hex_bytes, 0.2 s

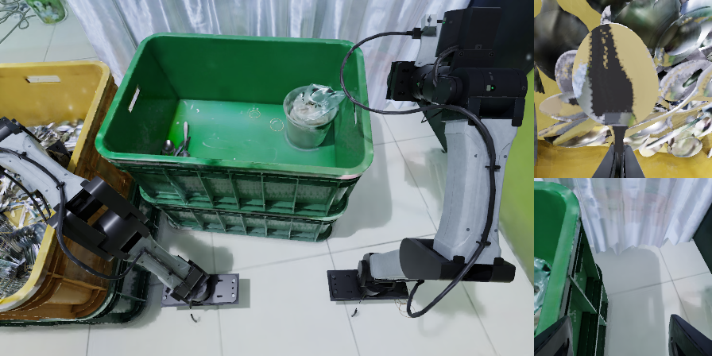R 273 419 459, 4 62 78, 100 0 -5, 59. L -484 627 372, 0 93 37, -55 -31 77, 4. Camera 941, -2 87 48, 100 2 0

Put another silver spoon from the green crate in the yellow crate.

80080080080080080063B80D7CC87284B7E57E8FFF
